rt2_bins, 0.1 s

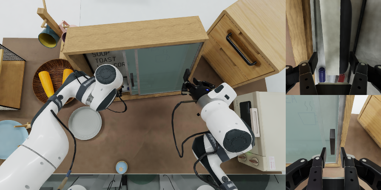R 635 -206 237, 64 7 -77, 11 -99 0, 32. L 656 135 51, 11 0 -99, 98 18 11, 63. Camera 472 21 891, 15 -2 -99, 0 -100 2

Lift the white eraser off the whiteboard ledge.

0 128 128 128 128 128 128 163 128 128 128 128 128 128 73
